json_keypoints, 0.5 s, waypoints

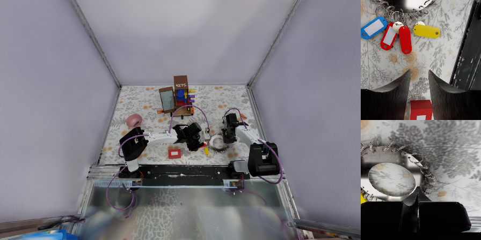R 195 -293 26, 18 1 -98, 6 -100 0, 0. L 150 -82 54, -2 -59 -81, -97 -17 15, 33. Camera -173 -1 957, 51 2 -86, 1 -100 -2
{"right": {"points": [173.8, -294.1, 143.8, 194.4, -283.2, 25.6, 195.5, -303.1, 25.7]}, "left": {"points": [152.7, -11.3, 150.9, 124.4, -86.9, 58.2, 176.2, -77.9, 50.3]}}

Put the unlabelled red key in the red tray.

{"right": {"points": [168.0, -293.5, 128.1, 180.2, -283.2, 8.7, 181.5, -303.2, 8.8]}, "left": {"points": [160.4, -28.4, 142.7, 150.8, -107.7, 49.3, 202.5, -95.6, 48.8]}}
